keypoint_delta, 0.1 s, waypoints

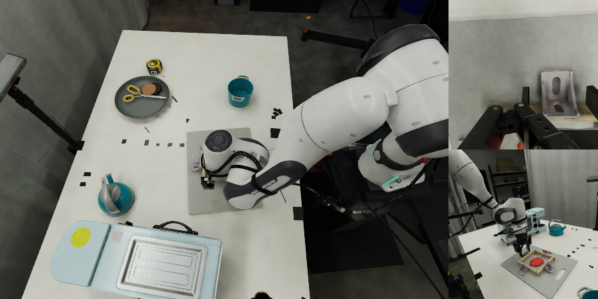R -10 898 327, 0 100 0, -100 0 -8, 64. Camera 930, 0 88 48, 100 0 0

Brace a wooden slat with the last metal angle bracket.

R504461503496499501505499501
